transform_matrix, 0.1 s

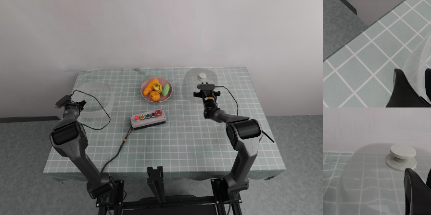R 510 -226 143, 99 -2 -15, -2 -100 1, 17. L 422 523 61, 49 43 -76, 71 -70 7, 24. Camera -107 10 884, 54 1 -84, -2 -100 -2
right matrix: 0.149 -0.016 0.989 0.510 0.005 -1.000 -0.017 -0.226 0.989 0.008 -0.149 0.143; gripper: 0.017
left matrix: 0.500 0.712 0.492 0.422 0.576 -0.698 0.425 0.523 0.646 0.071 -0.760 0.061; gripper: 0.024

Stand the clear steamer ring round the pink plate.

right matrix: 0.149 -0.014 0.989 0.510 0.006 -1.000 -0.016 -0.225 0.989 0.009 -0.149 0.143; gripper: 0.018
left matrix: 0.505 0.709 0.492 0.425 0.574 -0.702 0.422 0.524 0.644 0.069 -0.762 0.058
